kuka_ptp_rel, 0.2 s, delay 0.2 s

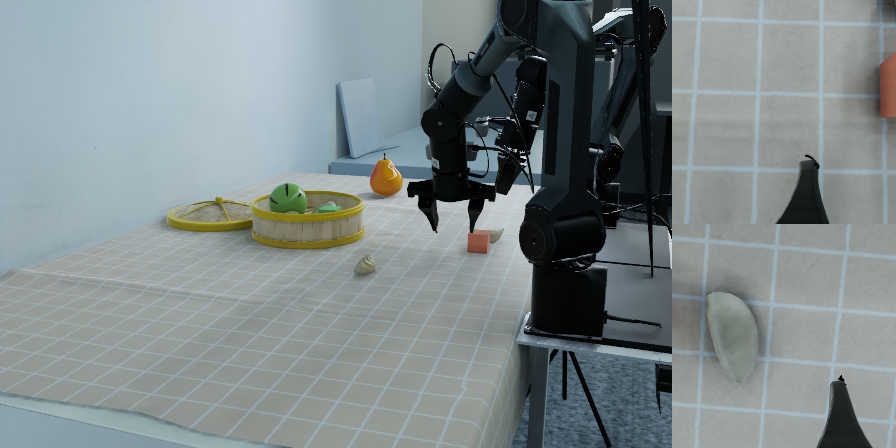R joints 49 63 -33 -12 53 47, 155 -185 92, 24 3 -97, 15 -99 1, 41. L joints -41 92 -47 -39 33 75, 203 23 62, 2 -48 -88, -100 -6 1, 57. Camera -70 1241 368, 36 -90 -24, -93 -37 -1

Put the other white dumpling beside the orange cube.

R: GRIP(42.0)
L: PTP_REL {A1 4.68, A2 0.63, A3 -2.42, A4 3.47, A5 3.74, A6 1.05}
L: GRIP(66.2)
